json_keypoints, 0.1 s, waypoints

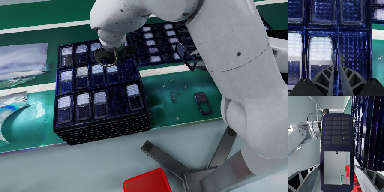R 320 195 274, -2 100 0, 0 0 -100, 50. L 409 453 199, 26 0 -97, 4 -100 1, 8. Camera -125 440 762, 55 -9 -83, -17 -99 -1
{"right": {"points": [322.4, 75.2, 274.2, 320.3, 195.2, 309.1, 320.1, 195.1, 238.6]}, "left": {"points": [378.0, 452.8, 315.0, 409.3, 439.1, 199.1, 408.3, 467.0, 198.9]}}

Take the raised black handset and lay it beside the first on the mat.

{"right": {"points": [322.5, 75.7, 275.0, 320.5, 195.9, 302.1, 320.2, 195.5, 246.5]}, "left": {"points": [380.7, 459.2, 306.4, 412.4, 445.5, 190.7, 411.4, 472.7, 190.4]}}
